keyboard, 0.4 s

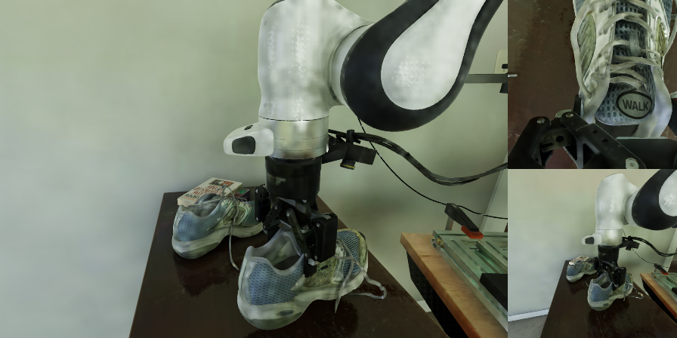R 55 281 374, 2 100 0, 59 -1 -81, 77. Camera 393, 0 34 94, 100 0 0

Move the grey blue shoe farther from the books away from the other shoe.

> d1 f19 s5 q1 x40
